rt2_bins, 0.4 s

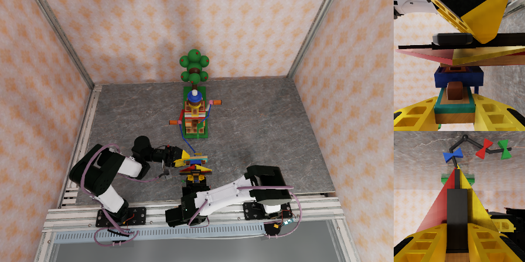R 113 -9 122, 88 -2 -48, 1 100 -2, 20. L 184 24 152, -17 -99 -1, 2 0 -100, 31. Camera -175 4 956, 52 -3 -85, -5 -100 0

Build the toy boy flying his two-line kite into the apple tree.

0 137 126 132 128 122 126 255 107 131 127 127 131 100 255
